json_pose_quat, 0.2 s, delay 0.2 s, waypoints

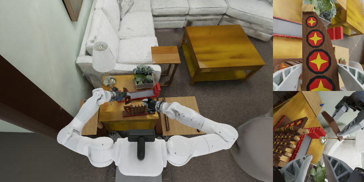R 408 -44 325, 48 67 -57, 46 36 81, 27. L 464 101 307, 37 -58 -72, 11 -74 66, 57. Camera -98 8 1389, 50 1 -87, 0 -100 -1
{"right": {"position": [0.408, -0.044, 0.325], "rotation": [0.107, 0.342, 0.816, 0.453], "gripper": 0.027}, "left": {"position": [0.464, 0.101, 0.307], "rotation": [0.337, 0.920, 0.120, 0.159], "gripper": 0.057}}

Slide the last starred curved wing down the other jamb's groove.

{"right": {"position": [0.403, 0.008, 0.329], "rotation": [0.155, 0.199, 0.860, 0.443], "gripper": 0.026}, "left": {"position": [0.464, 0.101, 0.308], "rotation": [0.338, 0.920, 0.120, 0.159], "gripper": 0.016}}
